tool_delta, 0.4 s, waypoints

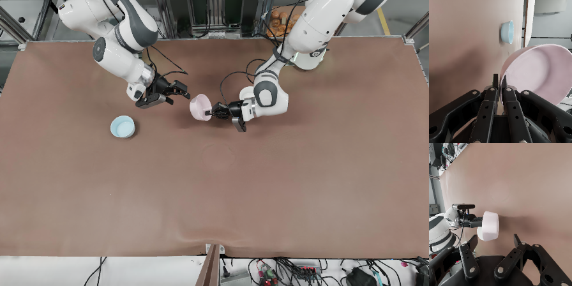R -160 784 466, 53 85 0, -85 53 2, 87. L -53 899 462, -94 33 5, -33 -94 4, 5. Camera 1036, -2 94 33, 100 3 0

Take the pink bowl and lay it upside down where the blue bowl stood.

R505495502500502502499 L509497515499502497495
